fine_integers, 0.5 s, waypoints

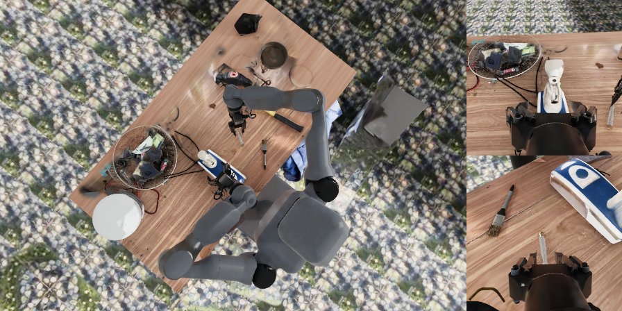R 432 -229 47, -34 26 -90, 59 80 1, 35. L 411 6 186, 64 -5 -77, -7 -100 1, 86. Camera 294 2 1487, 6 -8 -99, -79 -62 0
43155,-22907,4693,-8472,-25785,-2007,3530,41102,601,18580,29254,-930,10588,8625

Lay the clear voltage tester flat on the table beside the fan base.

43149,-22902,4683,-8483,-25784,-2007,3588,43101,16703,29155,28200,-4477,10215,8702
